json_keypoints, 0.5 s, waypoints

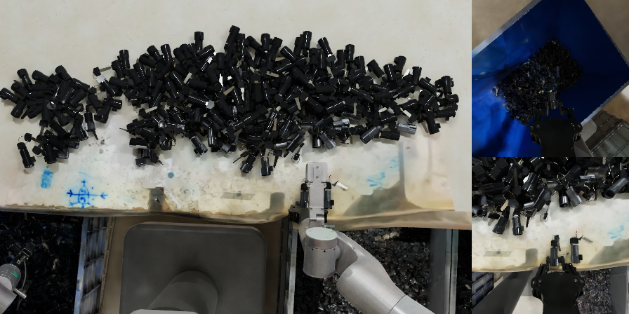R 290 -305 20, 34 0 -94, -2 -100 0, 29. L 153 417 -132, 26 15 -96, 74 -67 10, 29. Camera 299 -151 1292, 8 1 -100, 2 -100 -1
{"right": {"points": [249.2, -304.1, 133.2, 290.2, -280.0, 20.3, 289.1, -329.3, 20.1]}, "left": {"points": [122.4, 399.3, -17.5, 171.1, 400.4, -129.9, 134.9, 433.1, -134.5]}}

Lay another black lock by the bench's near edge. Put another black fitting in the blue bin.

{"right": {"points": [249.0, -304.0, 133.0, 289.8, -294.6, 20.2, 289.4, -314.6, 20.1]}, "left": {"points": [116.0, 397.2, -38.4, 155.0, 408.1, -151.8, 140.3, 421.5, -153.8]}}
